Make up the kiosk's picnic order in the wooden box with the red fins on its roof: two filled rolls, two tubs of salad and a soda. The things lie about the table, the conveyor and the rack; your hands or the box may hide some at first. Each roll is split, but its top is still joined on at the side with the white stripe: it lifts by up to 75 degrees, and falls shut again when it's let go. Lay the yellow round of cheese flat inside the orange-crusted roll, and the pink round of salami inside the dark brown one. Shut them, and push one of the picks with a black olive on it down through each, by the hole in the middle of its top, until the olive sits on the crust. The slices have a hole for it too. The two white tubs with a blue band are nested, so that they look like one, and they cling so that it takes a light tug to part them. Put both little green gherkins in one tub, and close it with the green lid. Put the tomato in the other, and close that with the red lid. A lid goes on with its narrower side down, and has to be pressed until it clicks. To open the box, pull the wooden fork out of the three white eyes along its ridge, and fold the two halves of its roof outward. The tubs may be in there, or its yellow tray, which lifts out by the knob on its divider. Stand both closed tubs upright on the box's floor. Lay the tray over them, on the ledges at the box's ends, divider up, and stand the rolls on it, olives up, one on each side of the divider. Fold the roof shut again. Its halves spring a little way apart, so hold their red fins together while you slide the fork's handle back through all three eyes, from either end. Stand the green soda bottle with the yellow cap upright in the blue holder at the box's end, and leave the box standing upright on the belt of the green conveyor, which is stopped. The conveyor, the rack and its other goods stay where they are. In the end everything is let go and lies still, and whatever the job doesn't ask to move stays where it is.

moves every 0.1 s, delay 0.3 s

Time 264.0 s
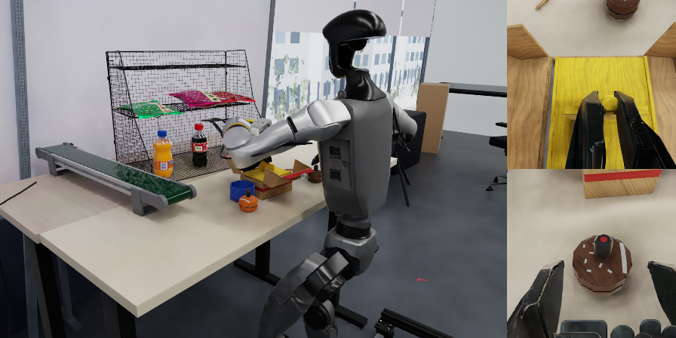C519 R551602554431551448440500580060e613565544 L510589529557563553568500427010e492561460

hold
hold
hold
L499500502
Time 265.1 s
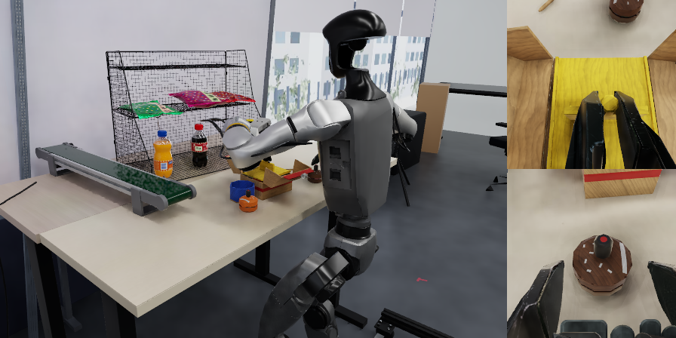C519 R551602554431551448440500580060e613565544 L510589530557562554569499428010e492562461

hold
hold
hold
L500499499
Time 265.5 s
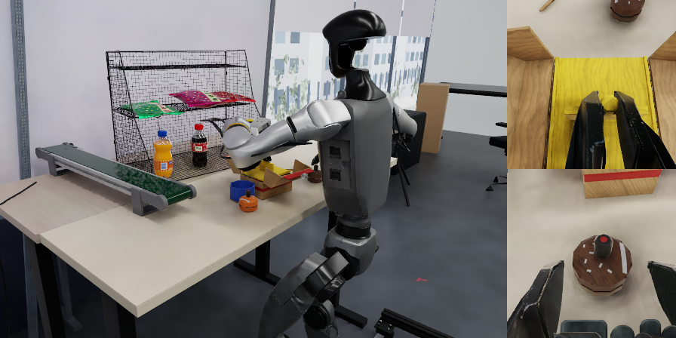C519 R551602554431551448440500580060e613565544 L510589530557563554569500427010e492561461

L499498497
L499498496
L499498496
L500498498
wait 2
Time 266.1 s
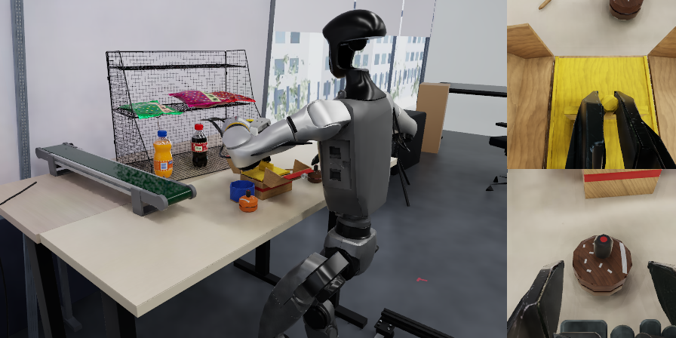C519 R551602554431551448440500580060e613565544 L509589530556563553569500427010e492561461

hold
L501500500
L502502502
L502503503
L503504503
L501504502
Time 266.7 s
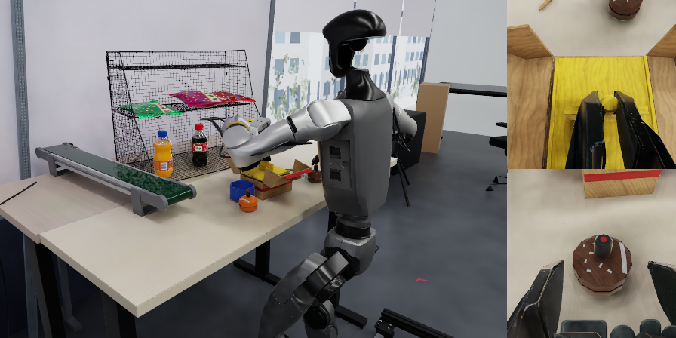C519 R551602554431551448440500580060e613565544 L509589530557563553568500427010e492561461

L500503501
L499502500
L499502500
L499502500
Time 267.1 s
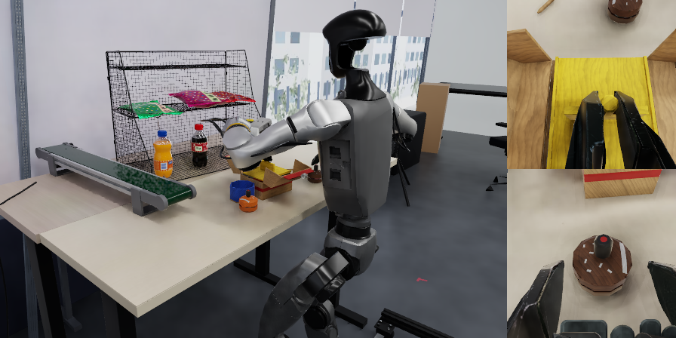C519 R551602554431551448440500580060e613565544 L510589530557562553568500427010e492562461

L499502500
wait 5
L499501500
L498501500
hold
hold
hold
hold
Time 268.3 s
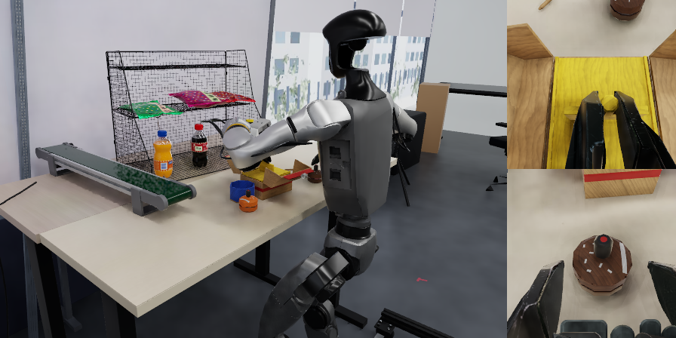C519 R551602554431551448440500580060e613565544 L510590530556563554569500428010e492562461

L501502500
L501503500
L500504500
L500504500
L500503500
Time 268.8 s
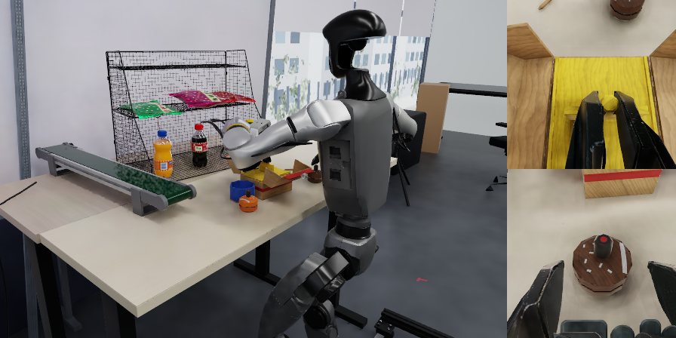C519 R551602554431551448440500580060e613565544 L510590530557563553569500427010e492562461

hold
hold
hold
R497505497500500500510
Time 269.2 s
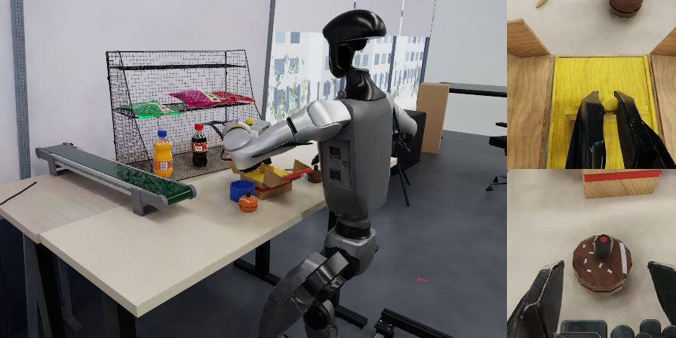C519 R551602554431551448440500580060e613565544 L510591530557563553568500427010e492562461

R493511494500500500510
R491517491501500500506
R490520491
R492518493
R493516494
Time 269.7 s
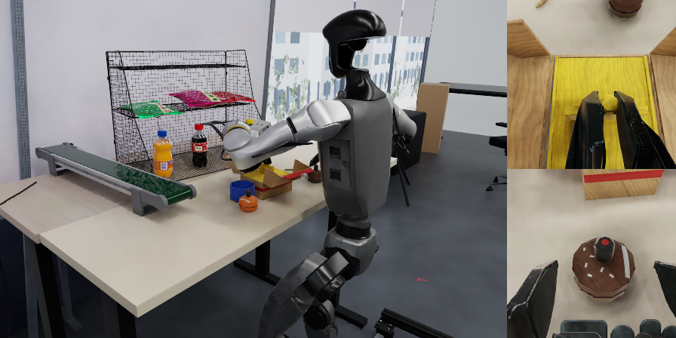C519 R550604552431550448440500580070e612567543 L510591530557563553568500427010e492562461

R497510497
R499505498e499498503
hold
hold
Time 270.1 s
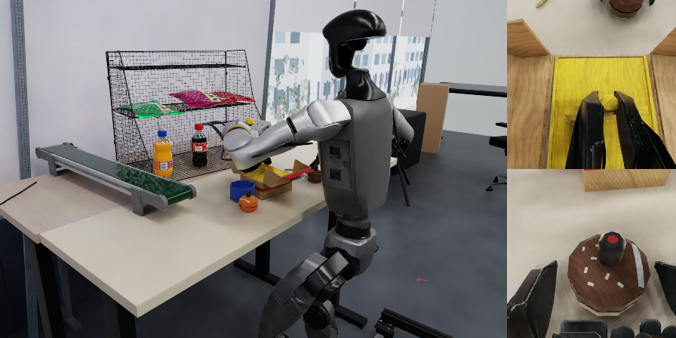C519 R547609550431550448440500580070e611570543 L510591530557563553568500427010e492562461

R498499499
hold
hold
R499499500500500500460 L499500500500500500540
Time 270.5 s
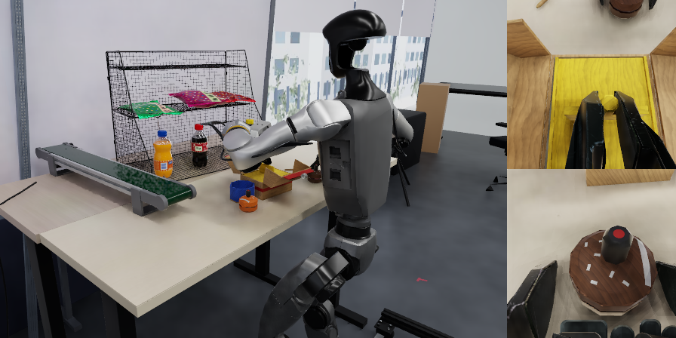C519 R547610549432551448440500580070e610570543 L510591530557563553568500427010e492562461

R500499500500500500460 L499500500500500500540
R500500500500499500460 L500498500500500500540
R500500500500499500460 L500498501500500500531
R500500500500500500460 L500498500500500500518
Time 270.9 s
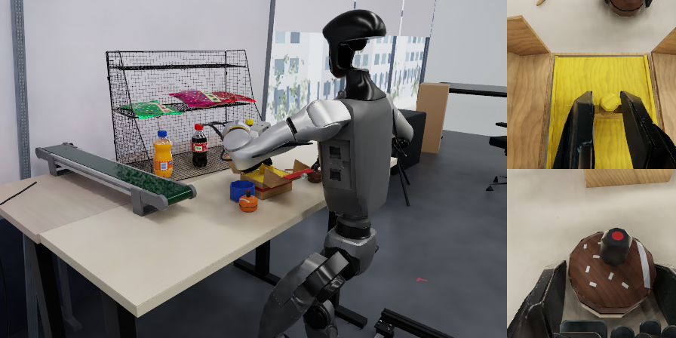C519 R547610550431551448440500580053e610570543 L510592530557563553569500427028e492563461

R501500500500500500460 L500498501501500500507
L500498501
L500498501
hold
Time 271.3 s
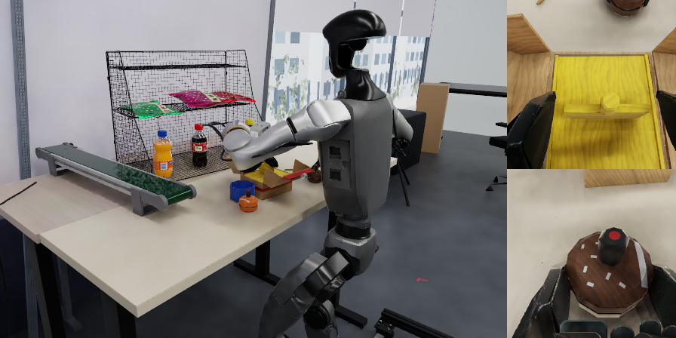C519 R547610550431551448440500580050e610570543 L510592530556563553569499428069e492563461

L497490497
L495480495
R500489500 L493471492
R500479500 L492468490
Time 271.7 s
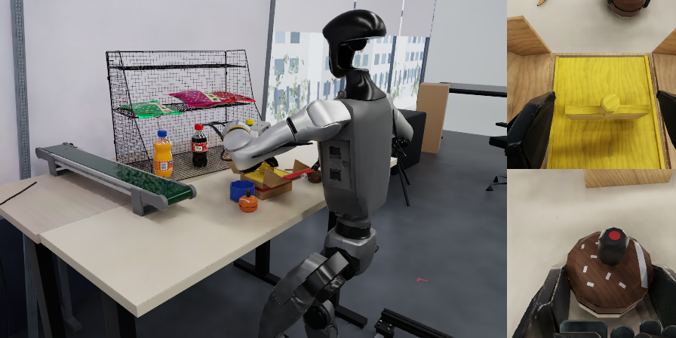C519 R547610550431551448440500580050e610569543 L509591530556563554569500428069e492562461

R496465498 L491479483501497498500
R491458497 L490491476502495496500
R479460490499497502490 L489503466504495496500
R468465485499495502490 L487507459505495496500
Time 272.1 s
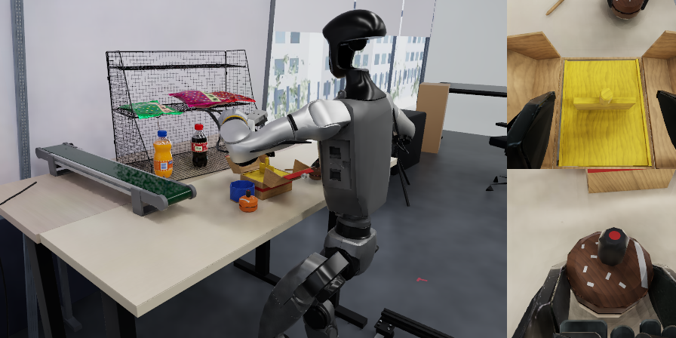C519 R548606550432552448439500579050e612567544 L506582527555563554569501428069e491558458

R456470479500493501490 L484510451506495497500
R451473474500492499490 L483511447507495497500
R451476471499491498490 L481511451508495498500
R455479473499492497490 L481513455508495499500
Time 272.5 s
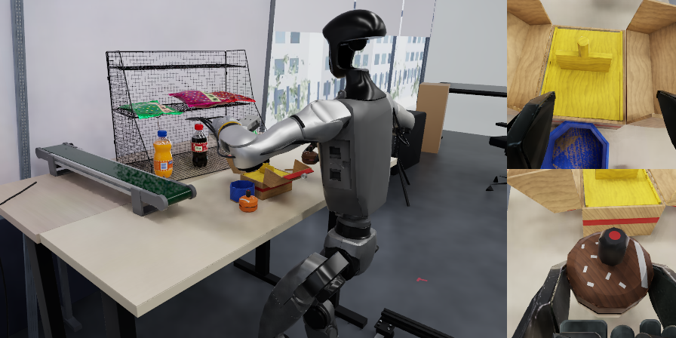C519 R537590546433550445435497576050e608561550 L501586511554559560576498435069e496556443

R463487477498494496490 L484518467507495499500
R469490482499495496490 L487526474505494499500
R478505488500497496490 L491529486503496499500
R482514493500498497490 L495532490
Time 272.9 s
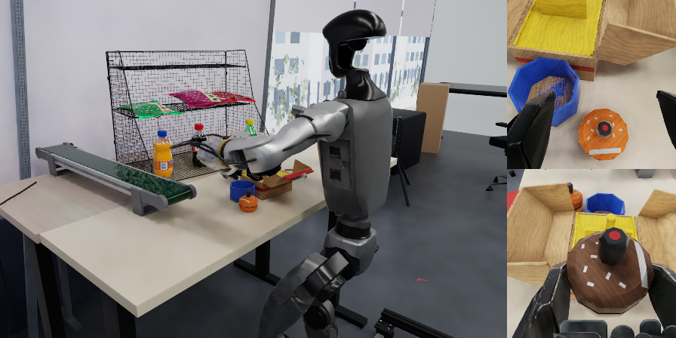C519 R521581538438550439428494569050e596562557 L496591495552553567579499439069e502556432

R490525498 L499523493
R493527501 L500513494
R497517502503501501490 L501505495
R497507502503500502490 L501504496
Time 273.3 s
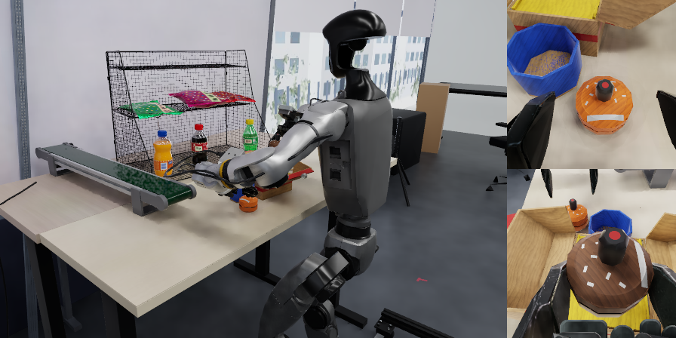C519 R514582532444550434424500565050e586564559 L494600491549549572582501443069e505561432

R497500502503500502490 L502504496
R497499502 L502504496
R497499502 L501503497
R498499501 L500502498
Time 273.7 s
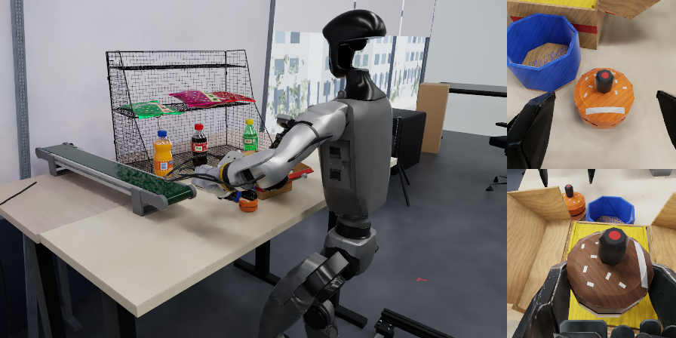C519 R513588532444550435424500565050e586567558 L493601491549550571582501443069e505562432

R498499501
R498499500
R498499500
hold
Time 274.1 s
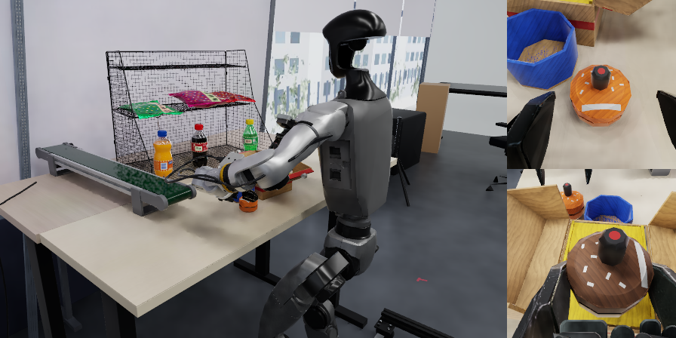C519 R513588532443551435424499565050e586567558 L494602490550550571582500443069e505562432

hold
hold
R498504499
R496509498
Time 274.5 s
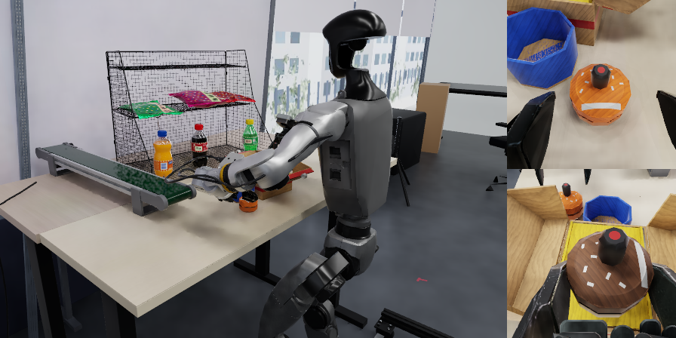C519 R512588532443551435424498565050e585567558 L494602490550550571582500443069e505562432

R497513499
R499516501
R501517501
R501517500
R501514500
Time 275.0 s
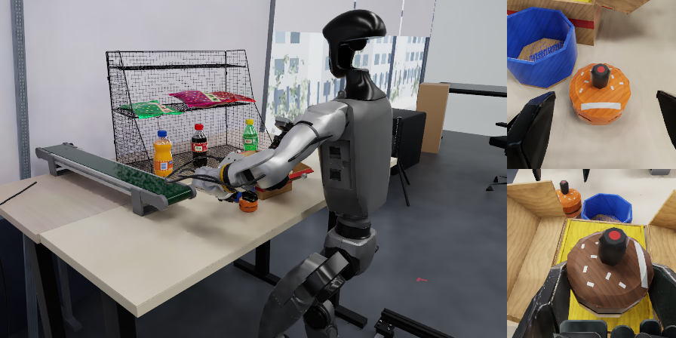C519 R511590532443551435424498565050e585568557 L494602490550550571582500443069e505562432

R501512500
R501508500
R502505499
R502503499
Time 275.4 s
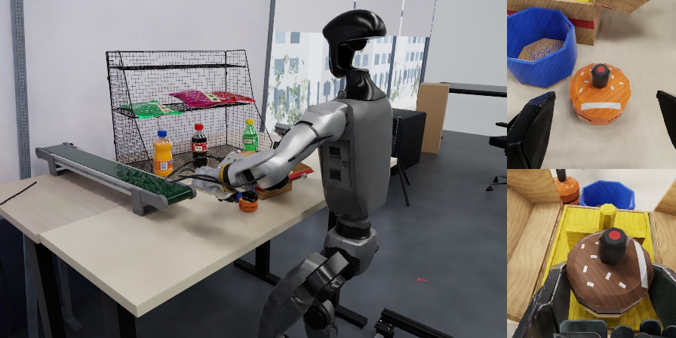C519 R511595532443551436424497565050e585570556 L494602490550550571582500443069e505562432

R502502499
R502502499
R502502499
hold
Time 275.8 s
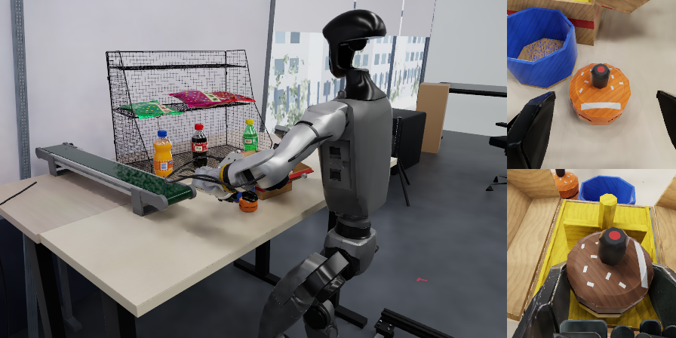C519 R511596532443551436424497565050e585571556 L494602490550550571582500443069e505562432

hold
hold
L502505504501499500500
L504511509
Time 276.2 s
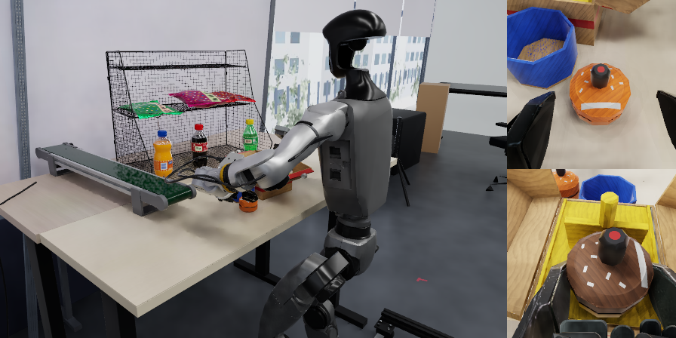C519 R511597532443551436424497565050e585571556 L494602490550550571582500443069e505563432

L506517512
L506520513500499501500
L505517511
L504513508
L502507505
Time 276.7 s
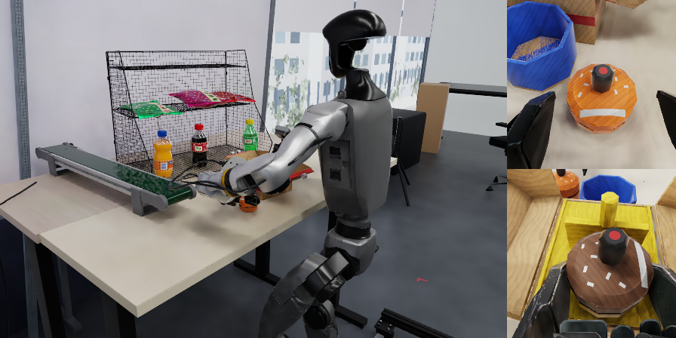C519 R511597532443551436424497565050e585571556 L495606493549550571582500443069e505565433

L501503503
L501500503
L501499503
L501499503
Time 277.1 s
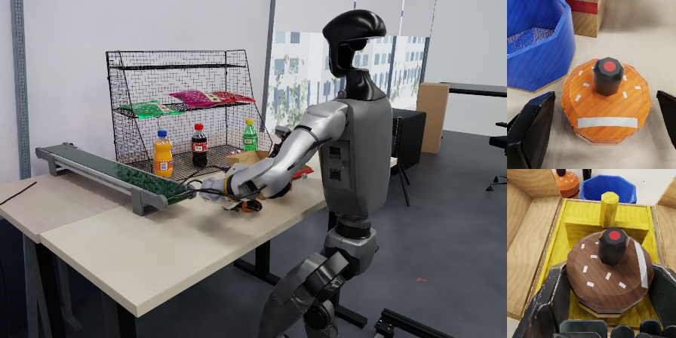C519 R511597532443551436424497565050e585571556 L497610495548551571583500444069e506568435

L501499502
hold
hold
hold
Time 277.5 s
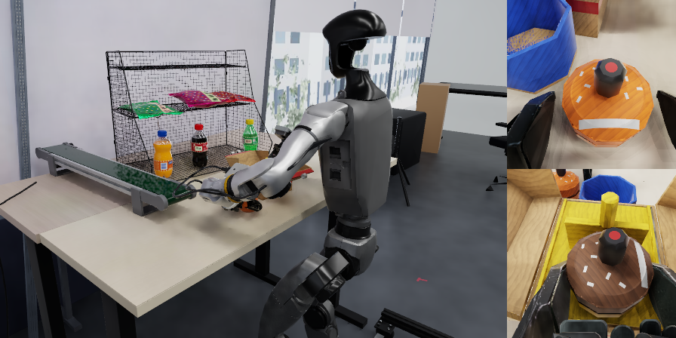C519 R511597532443551436424497565050e585571556 L497610495548551572583500444069e506568435

hold
R500500500500500500514 L500500500500500499460
R500500500500500500511 L500500500500500500460
R500500500500500500509 L500500500500500500460
R498497500 L499500500500500500460
R498497500 L500500499499500500460
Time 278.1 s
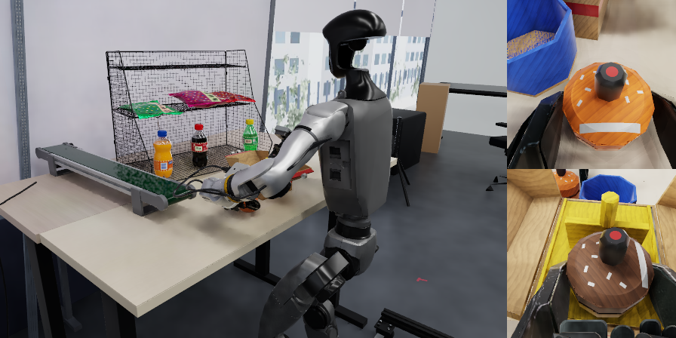C519 R511597532443551436425498566055e585571556 L497610495548550572583501444053e506568435

R498498501 L500500499500500500460
R498487501
R499476501
R501465500 L500491500
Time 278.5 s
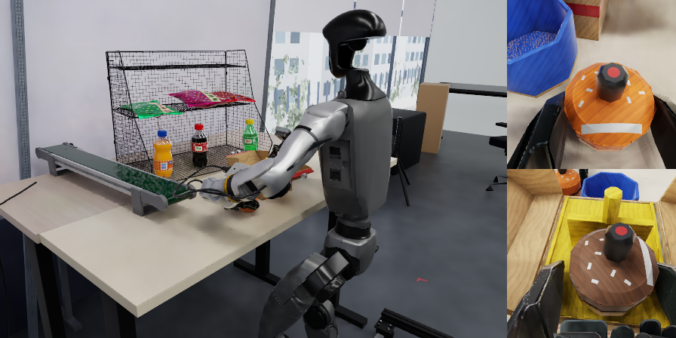C519 R512597532443551436424498566060e585570556 L497610495548550572583501444050e506568435

R501458498 L500481500
R507464503496503502500 L501467503
R512473508495505504500 L501458507
R520488518492509508500 L505458518501502499490
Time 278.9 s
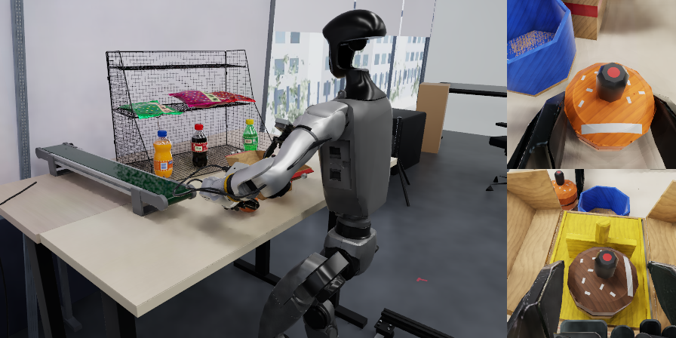C519 R511589533443552437425496566060e586568557 L497609495549551571582500443050e505567434

R524498524491512511500 L508462527501504499490
R530503533489518516500 L510464539501507499490
R533503540489521520500 L512466544500509499490
R534502542489522521500 L513470543499510499490
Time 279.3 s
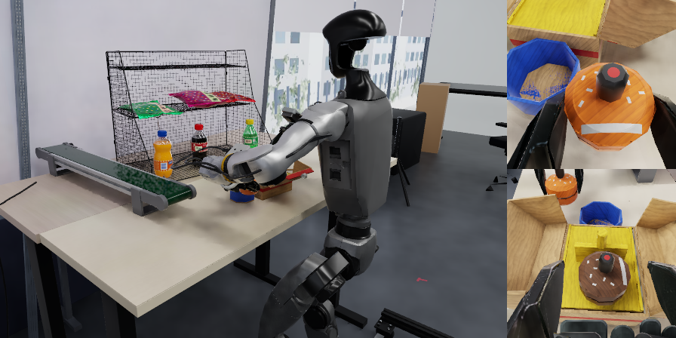C519 R517584537436546438430498571060e593566557 L497596498550551570581501442050e503560433

R534503542491520520500 L513474538498509499490
R529503536493516516500 L510482530497506499490
R526504530494513511500 L507486526498505500490
R516502517496508506500 L503500518498503500490
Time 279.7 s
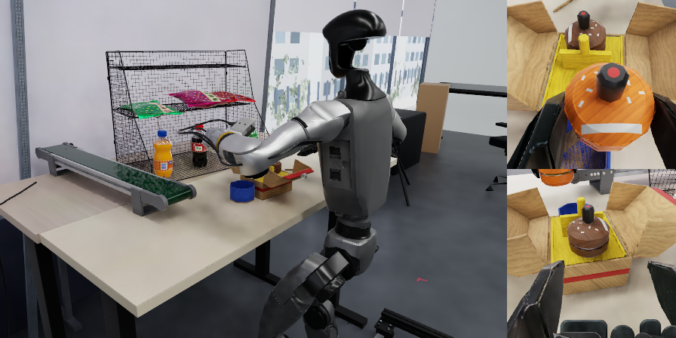C519 R529587549416524451450499586060e607570546 L501583514557549566574503433050e496559443

R509501508498504502500 L501512514
R503500502 L499521507
R503501501 L498522505
R503501501 L497514503
